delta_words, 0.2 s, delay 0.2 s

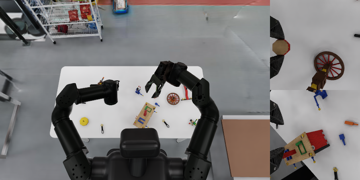R 86 1145 423, -37 82 -45, 58 -17 -80, 50. L -191 1239 468, -13 98 14, -7 -15 99, 34. Camera 1346, -1 93 37, 100 1 0

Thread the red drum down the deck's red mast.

R left 31 up 16 near 13 tipnear 6 cw 15 tipright 3 close 1 L right 31 up 31 near 41 tipaway 9 ccw 10 tipright 9 close 34
